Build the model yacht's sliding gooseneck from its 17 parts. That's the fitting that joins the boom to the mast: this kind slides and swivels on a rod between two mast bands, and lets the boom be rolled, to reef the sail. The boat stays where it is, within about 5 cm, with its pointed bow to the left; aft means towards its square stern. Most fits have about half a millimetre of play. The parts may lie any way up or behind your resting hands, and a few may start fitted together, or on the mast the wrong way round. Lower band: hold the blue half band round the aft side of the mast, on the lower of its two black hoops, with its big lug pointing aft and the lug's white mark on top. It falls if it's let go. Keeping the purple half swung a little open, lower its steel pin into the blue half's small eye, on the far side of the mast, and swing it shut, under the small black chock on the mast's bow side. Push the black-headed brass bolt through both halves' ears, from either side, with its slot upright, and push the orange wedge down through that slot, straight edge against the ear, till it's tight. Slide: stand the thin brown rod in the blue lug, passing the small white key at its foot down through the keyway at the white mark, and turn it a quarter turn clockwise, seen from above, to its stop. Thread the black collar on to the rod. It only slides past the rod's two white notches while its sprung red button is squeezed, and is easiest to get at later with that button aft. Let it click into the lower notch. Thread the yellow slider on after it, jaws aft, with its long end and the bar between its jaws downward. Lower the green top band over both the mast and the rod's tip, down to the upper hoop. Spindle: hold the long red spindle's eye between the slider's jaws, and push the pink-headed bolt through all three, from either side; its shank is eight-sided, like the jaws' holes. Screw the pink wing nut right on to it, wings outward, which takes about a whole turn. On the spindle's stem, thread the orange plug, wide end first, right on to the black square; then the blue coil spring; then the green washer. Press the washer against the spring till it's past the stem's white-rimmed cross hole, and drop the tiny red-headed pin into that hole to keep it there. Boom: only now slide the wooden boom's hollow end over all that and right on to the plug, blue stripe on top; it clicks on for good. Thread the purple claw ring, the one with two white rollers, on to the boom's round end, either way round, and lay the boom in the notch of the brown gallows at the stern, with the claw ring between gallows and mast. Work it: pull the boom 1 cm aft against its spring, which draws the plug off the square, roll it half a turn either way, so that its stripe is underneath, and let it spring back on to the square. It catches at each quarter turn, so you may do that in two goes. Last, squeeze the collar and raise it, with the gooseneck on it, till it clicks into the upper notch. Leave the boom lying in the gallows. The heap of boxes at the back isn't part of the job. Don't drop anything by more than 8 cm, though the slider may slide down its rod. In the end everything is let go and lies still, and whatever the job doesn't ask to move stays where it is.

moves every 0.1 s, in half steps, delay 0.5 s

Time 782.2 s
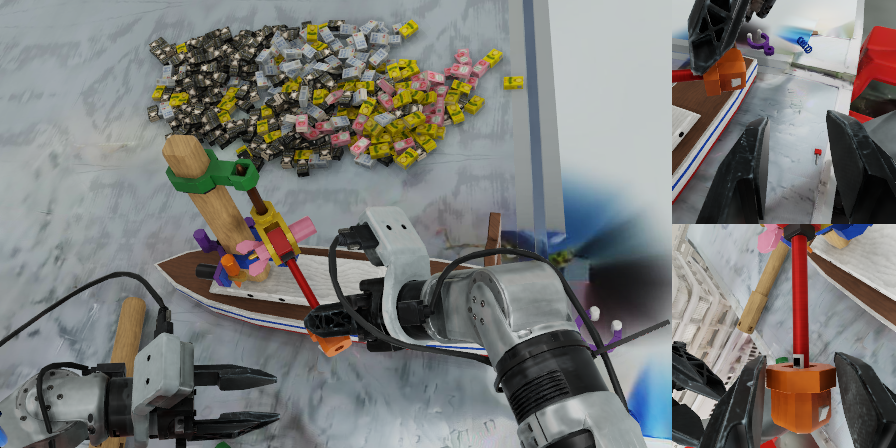C554 R466642324419551528558570541036e516608272 L458640304593536511511500401029e383611266

R495498509
R493498511
R495498509
R497498508
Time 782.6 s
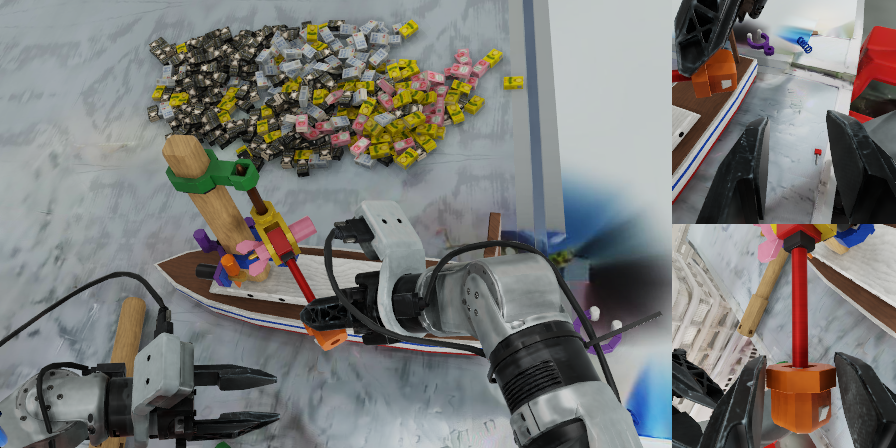C554 R465642325419551528558570541036e515608273 L458640304593536511511500401029e383611266

R495498509
R493498511
R495498511
R497498510
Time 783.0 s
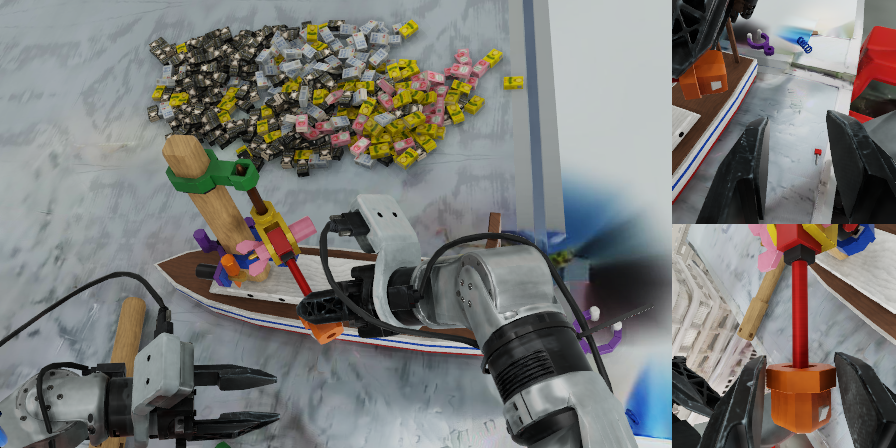C554 R464642327419551528558570541036e514607275 L458640304593536511511500401029e383611266

R495498511
R493498511
R495498509
R497496508
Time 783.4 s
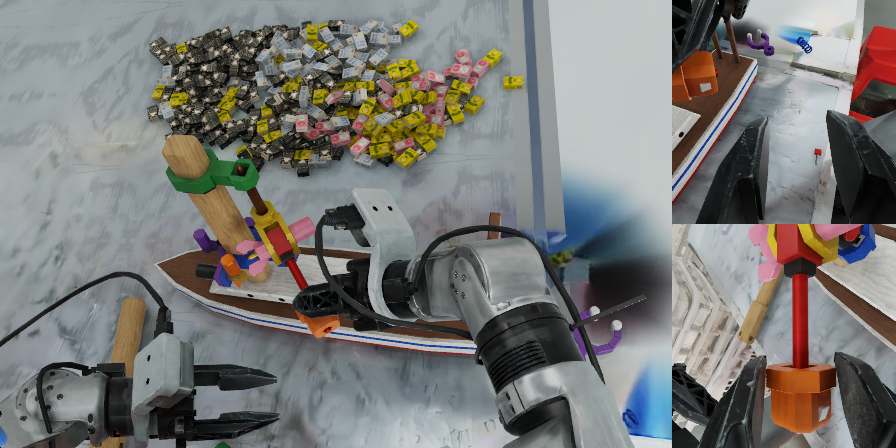C554 R463642328419551528558570541036e513607276 L458640304593536511511500401029e383611266

R495496511
R493496513
R495498511
R495496511
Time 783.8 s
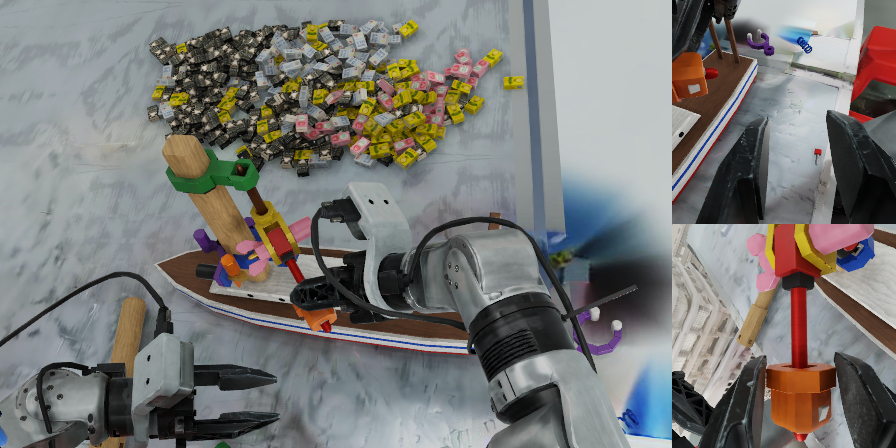C554 R462641330419551528558570541036e512607278 L458640304593536511511500401029e383611266

R495496511
R493496513
R495496511
R495496513
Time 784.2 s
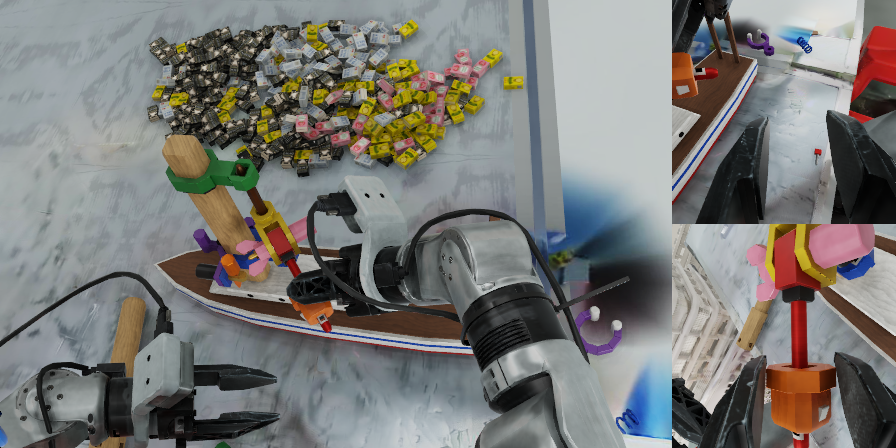C554 R462641332419551527558570541036e511606280 L458640304593536511511500401029e383611266

R495496513
R493496513
R495496511
R495496511
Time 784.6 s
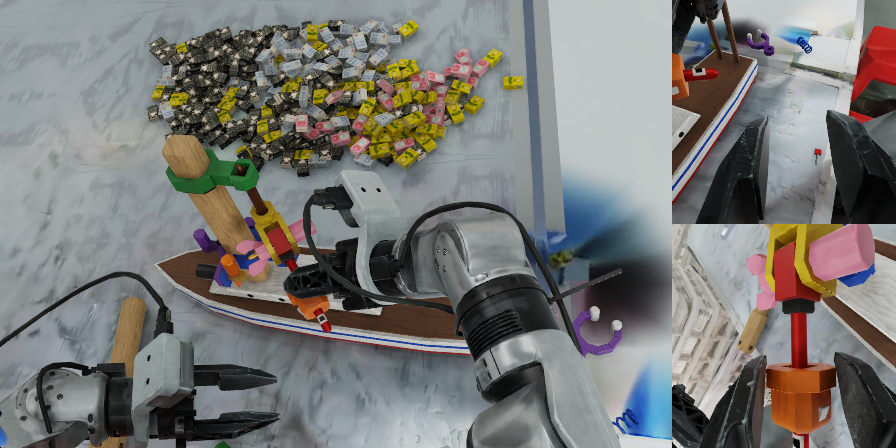C554 R461641333419552527558570541036e510606281 L458640304593536511511500401029e383611266

R493496513
R493496513
R495496513
R495496511
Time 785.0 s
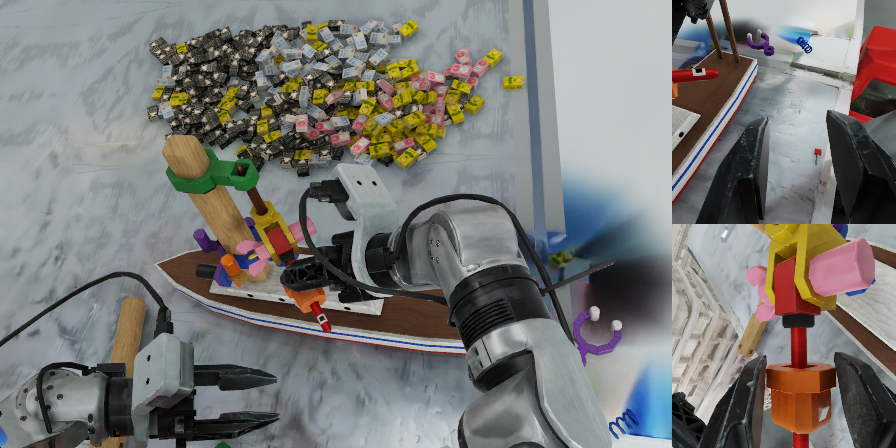C554 R460641335419551527558570541036e509605283 L458640304593536511511500401029e383611266

R493496513
R493496513
R495496513
R495496511
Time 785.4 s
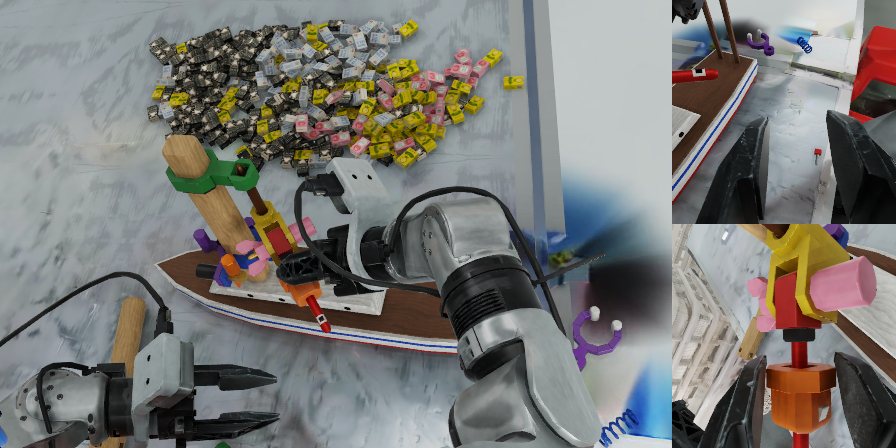C554 R459640336419551527558570541036e508604284 L458640304593536511511500401029e383611266

R495496513
R493496513
R495496513
R497498508
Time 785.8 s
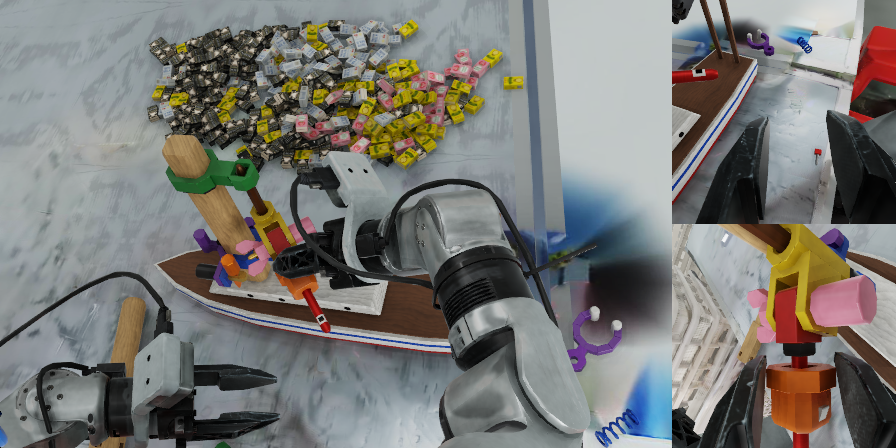C554 R458640338419551527558570541036e506603286 L458640304593536511511500401029e383611266

R499498506
R500500500500500500490
hold
hold
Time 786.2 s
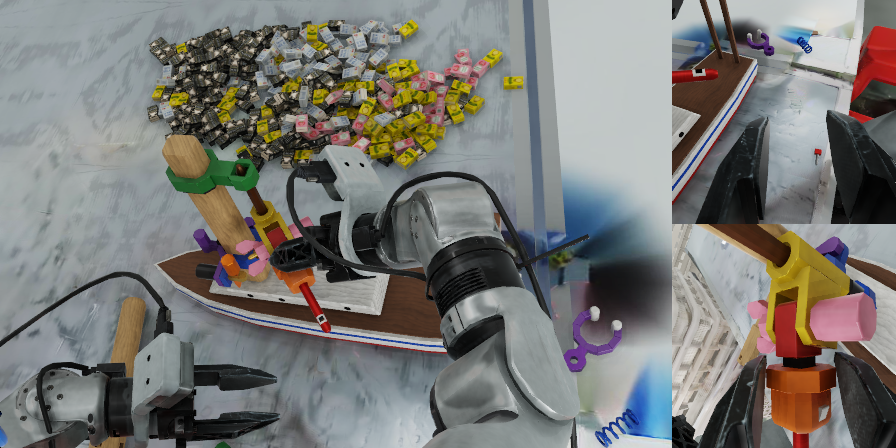C554 R457639340419551527558571540036e505602287 L458640304593536511511500401029e383611266

hold
R500498500500500500514
R498498502500500500509
R498498502500500500508
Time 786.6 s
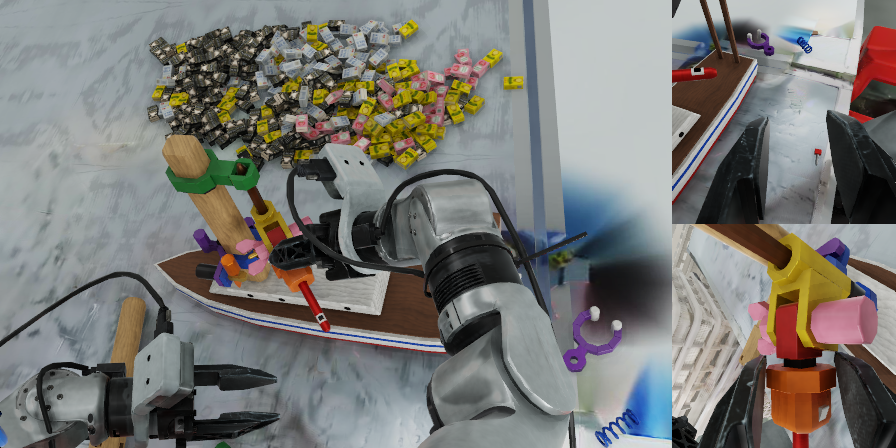C554 R457639340418551527558571540036e505602288 L458640304593536511511500401029e383611266

R498496500
R500496496
R501496494
R503496490
R505498491
R501496494
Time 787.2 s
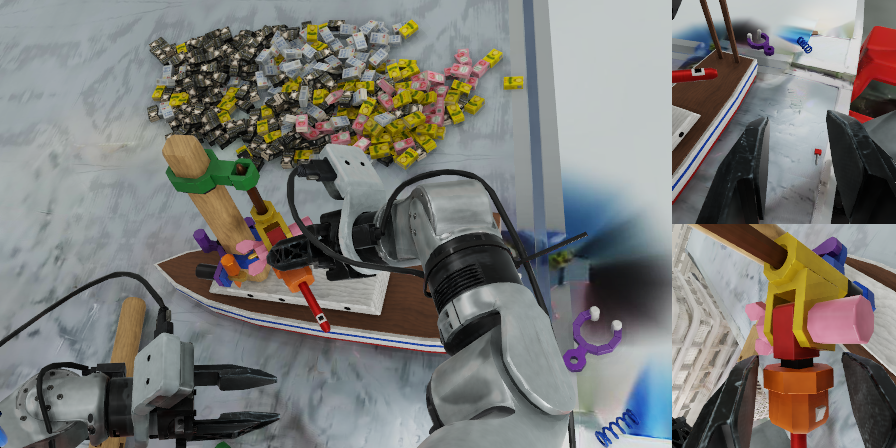C554 R458640340419552527558571540045e505602288 L458640304593536511511500401029e383611266

R500494498
R500496498
hold
hold
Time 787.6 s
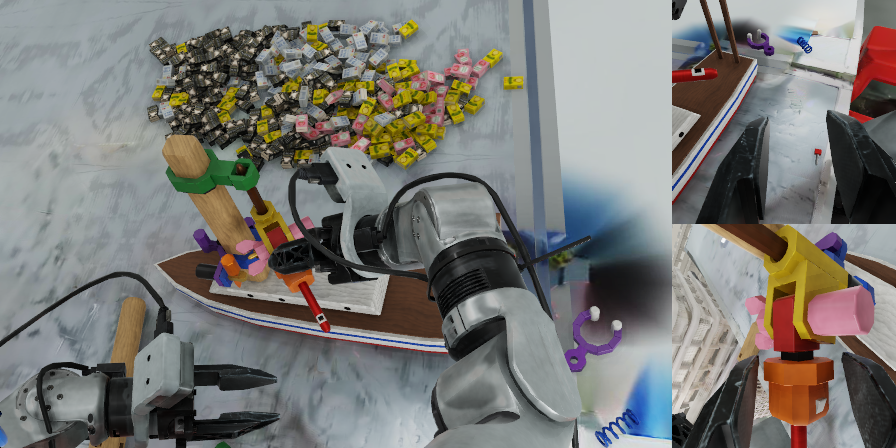C554 R458640339419552527558571540045e506603287 L458640304593536511511500401029e383611266

hold
hold
hold
hold
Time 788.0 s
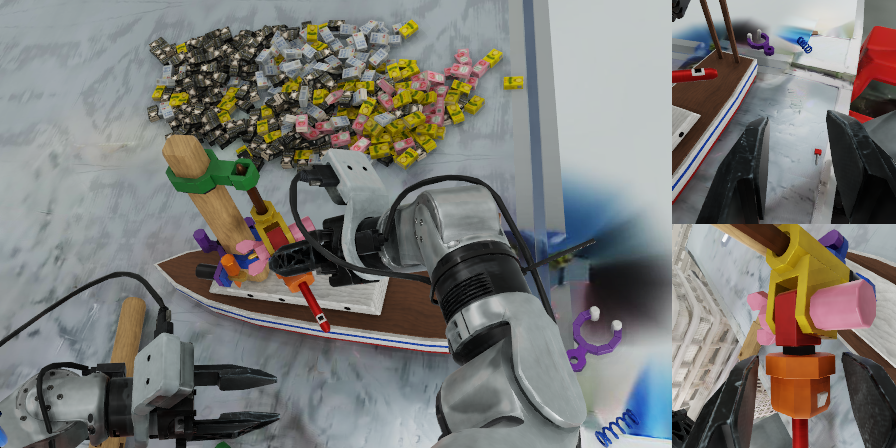C554 R458640338419552527558571540045e506603287 L458640304593536511511500401029e383611266

hold
R498500500500500500460
R498500500500500500460
R500500500500500500465
R500500500500500500464
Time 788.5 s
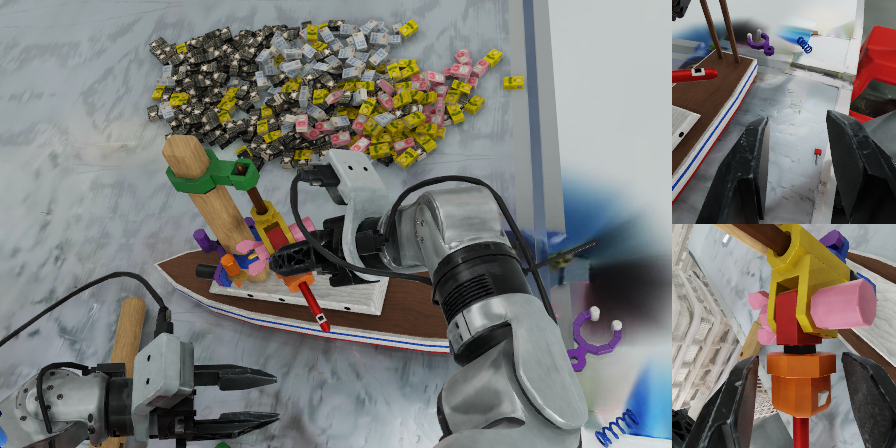C554 R458640338419551527558571540045e506603286 L458640304593536511511500401029e383611266

R498498500500500500464
hold
hold
hold
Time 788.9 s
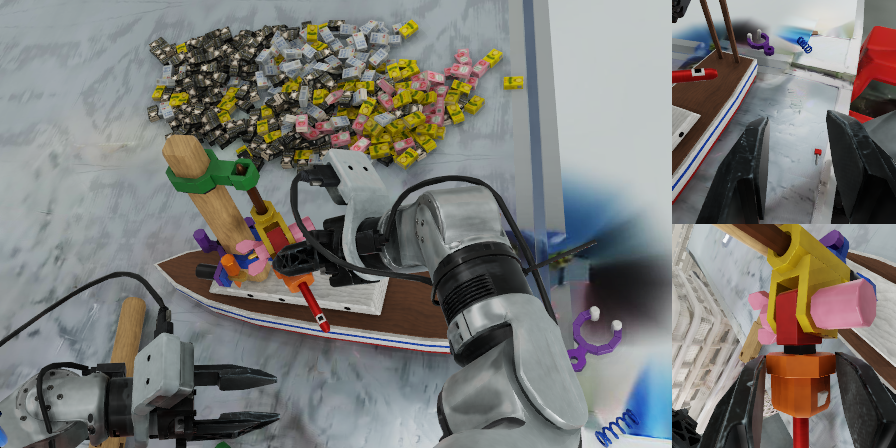C554 R458640338418551527558571540036e506603286 L458640304593536511511500401029e383611266

hold
R498500502
R496500504
R497498508
R495498513
R497498512
R497500508
R501500506
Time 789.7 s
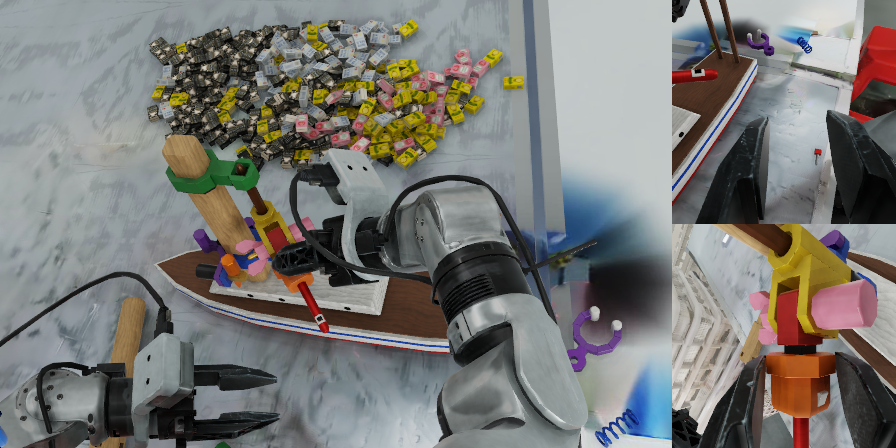C554 R458639338418551527558571540036e506603286 L458640304593536511511500401029e383611266

R498500504
R500500504
R499500506
R499500506
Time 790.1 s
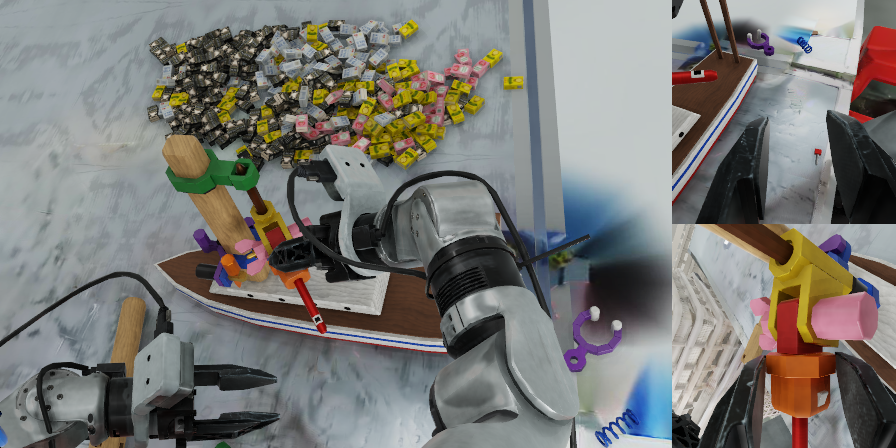C554 R457639339418551527557572539036e505602288 L458640304593536511511500401029e383611266

R501500506
R500500504
R500500504
R498500504
R500500504
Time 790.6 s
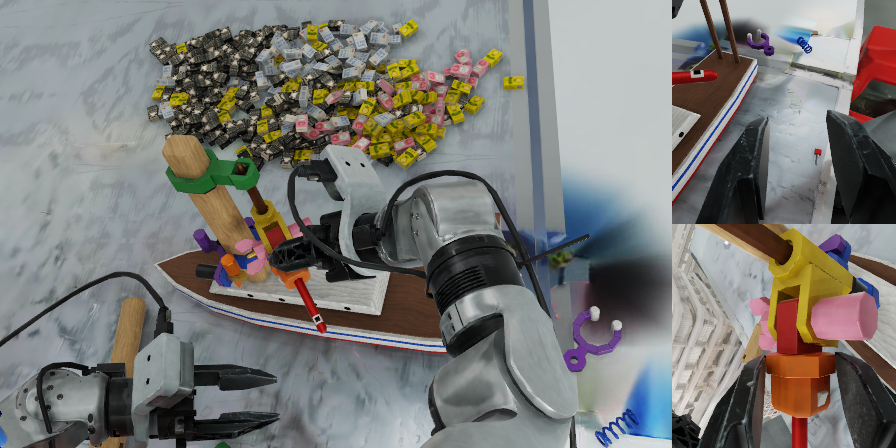C554 R457639339418551526557572539036e505602288 L458640304593536511511500401029e383611266

R498500504
R500500504
R500500504
R500500504
R500500504
R500500504
R500500504
R500500504
R500500504
R500500500500500500490
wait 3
R500500500500500500520
R500498498500500500519
R500498498500500500517
R498498496
R502502496
R502502496
R502502496
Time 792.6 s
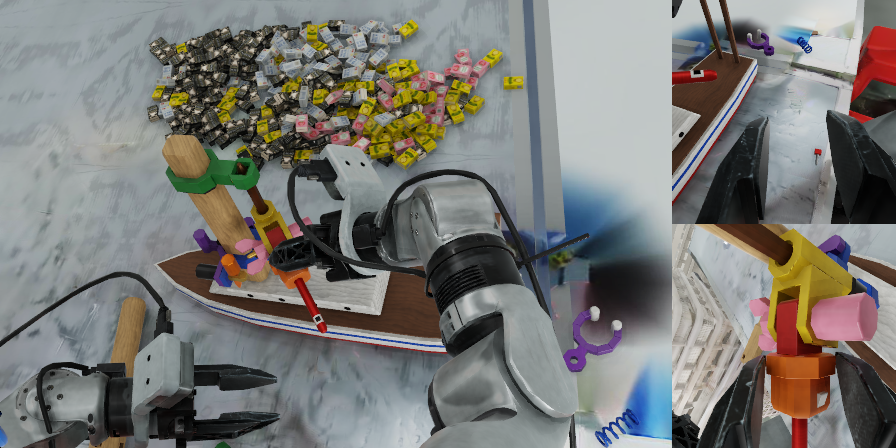C554 R457639340418551527558571539044e505602288 L458640304593536511511500401029e383611266

R502502496
R502502496
R502502496
hold
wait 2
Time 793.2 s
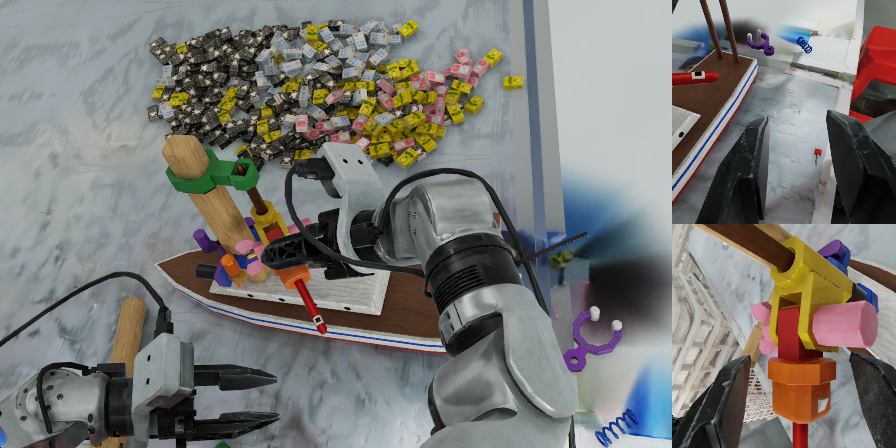C554 R457639340418551527558571540054e505602288 L458640304593536511511500401029e383611266

Re519480506
Re532454514
Re533434524
R492506497e516450520
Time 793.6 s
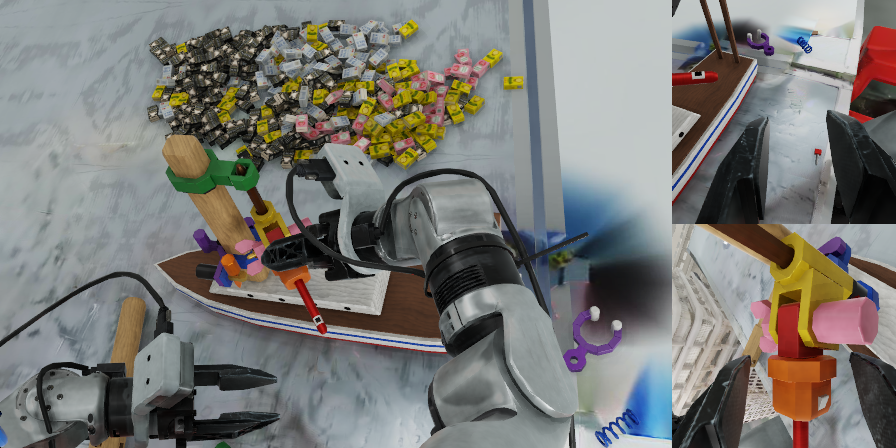C554 R457639339418551527558571540054e506601288 L458640304593536511511500401029e383611266

R495514495
R502512498
R505500505
R505496509
R503496508
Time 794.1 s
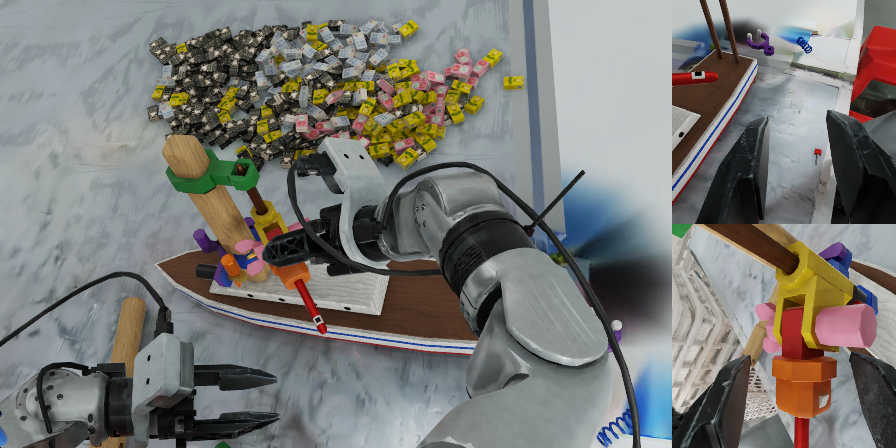C554 R458638340418551526557571542054e510595290 L458640304593536511511500401029e383611266

R503496508
R503496508
R503496508
R503496508
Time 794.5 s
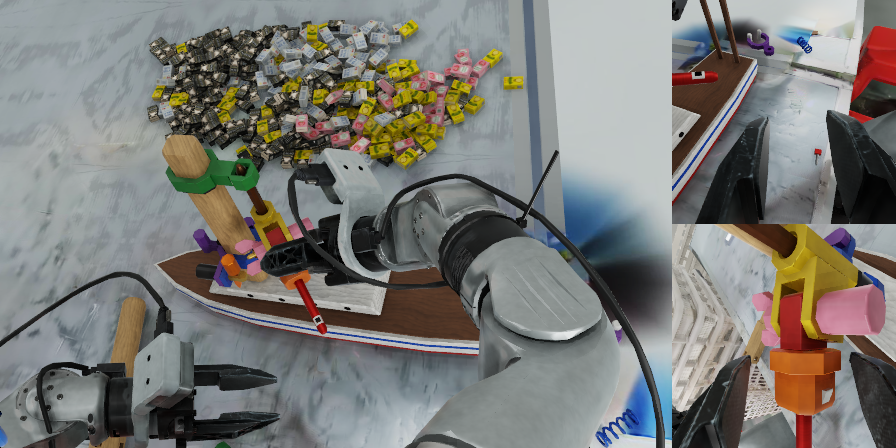C554 R457639338418551525557572539054e510593291 L458640304593536511511500401029e383611266

R503496508
R503496508
R503496508
R503498506
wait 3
R520488496
R539478489
R550468482
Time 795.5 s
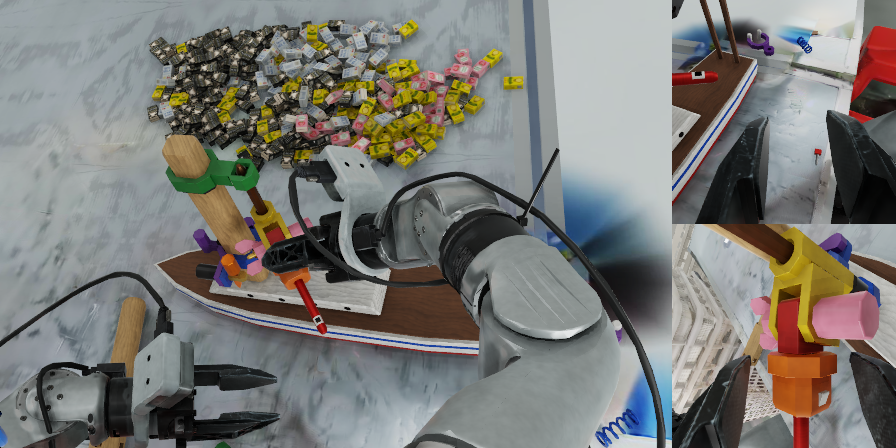C554 R457639339418551526557572540054e511592291 L458640304593536511511500401029e383611266

R543468475
R541492471498510496500
R541514469499524488500
R537526469502534484500e544530428
R533522474506538483500e536534427
R536516482508538481500
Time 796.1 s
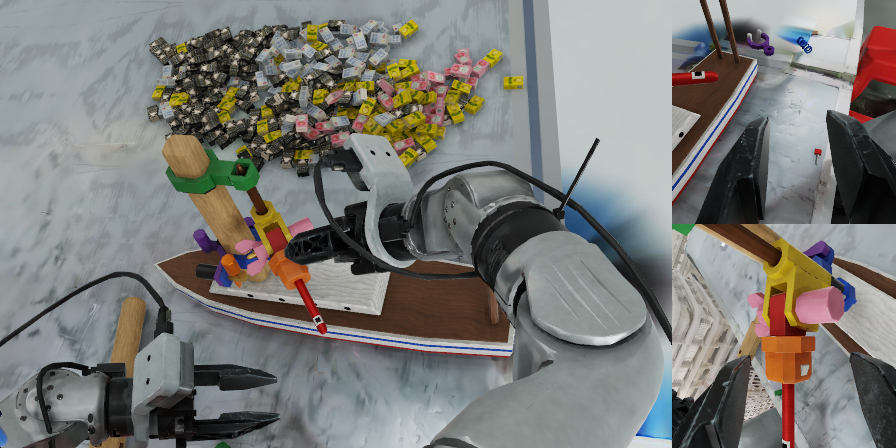C554 R465635338419552528559570540054e516590288 L458640304593536511511500401029e383611266

R543512487510538479500
R540516481508538481500
R542520477508538479500
R544522479508538479500e505526441
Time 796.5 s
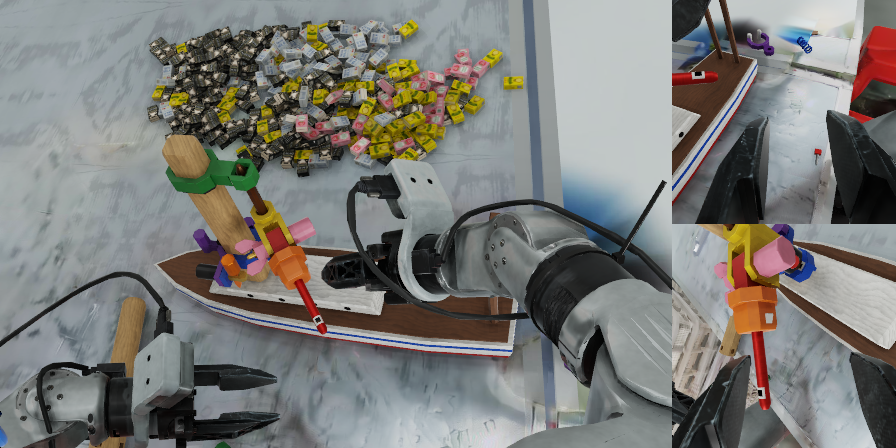C554 R474640332429559538570566528054e524590279 L458640304593536511511500401029e383611266

R544522479507538477500e499530444
R548522478507538477500
R548518480509538477500
R546522477507538477500
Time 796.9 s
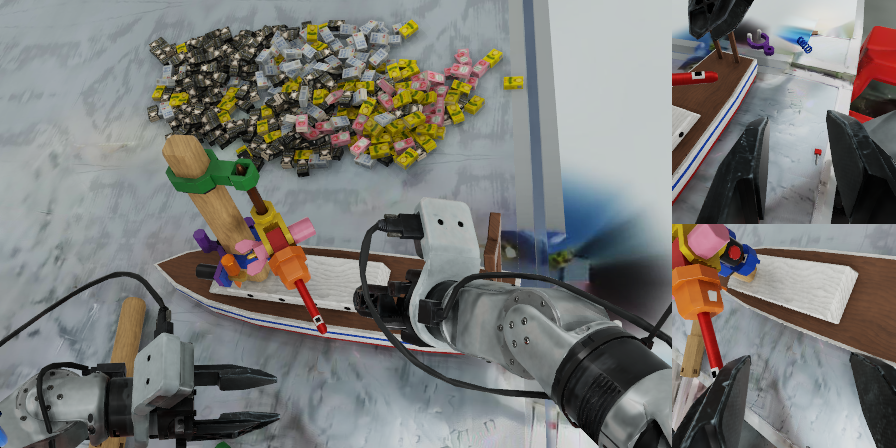C554 R482645328448566554583555512054e528594268 L458640304593536511511500401029e383611266

R545526475507540477500
R547528470505540477500
R546530466505538477500
R546530466503538477500
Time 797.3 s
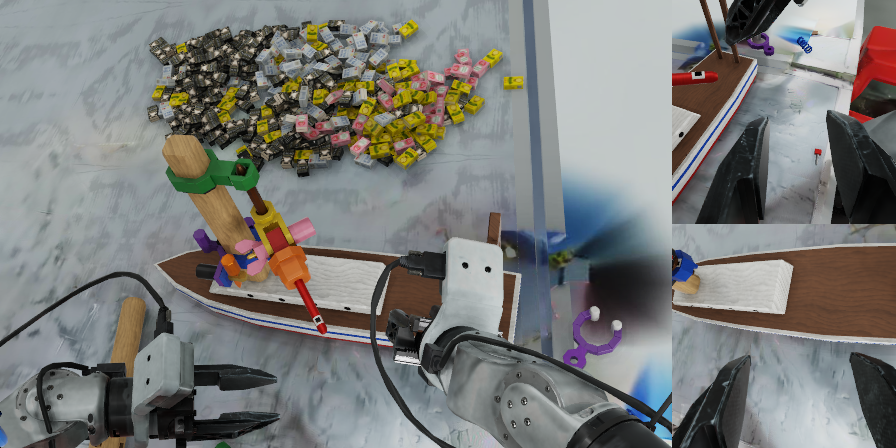C554 R490650323471571565590543492054e528598258 L458640304593536511511500401029e383611266

R548532464503538477500
R550534462503538475500
R550534460503538475500
R548534460501538476500
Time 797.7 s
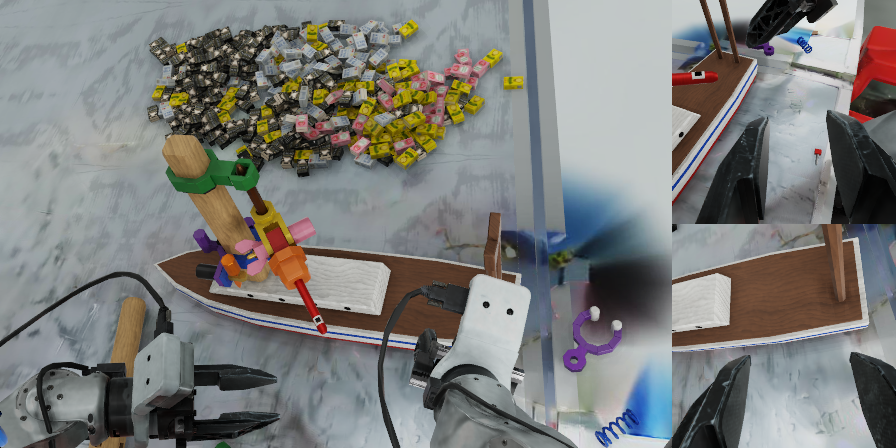C554 R498655319497570571590532471054e525603252 L458640304593536511511500401029e383611266

R547536458501538476500
R547536456499538476500
R547536454499538476500
R545534456499536478500
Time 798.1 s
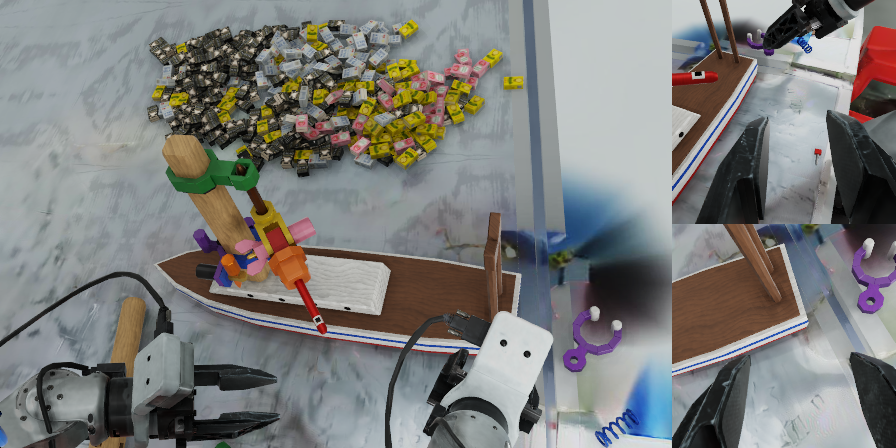C554 R507659315523567570584522451054e520608248 L458640304593536511511500401029e383611266

R539530459500530480500
R532524462498524484500
R517514474499514488500
R510512479499510490500
